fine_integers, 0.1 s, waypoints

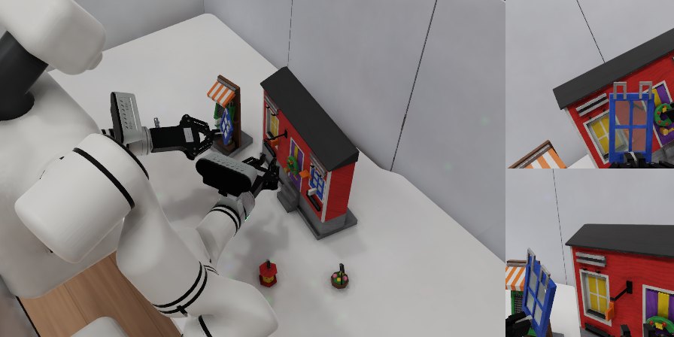R 400 -9 148, 84 47 -26, 48 -88 -4, 18. L 356 103 162, 94 -28 -21, -35 -84 -42, 6. Camera -104 -627 989, 41 54 -73, 80 -60 0
39998,-877,14802,-21988,-5214,-16657,1844,35618,10307,16184,-22161,8527,-19089,579

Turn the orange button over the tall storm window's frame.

39982,-834,14941,-22044,-5165,-16635,1151,37837,9832,14693,-24961,6464,-17645,204
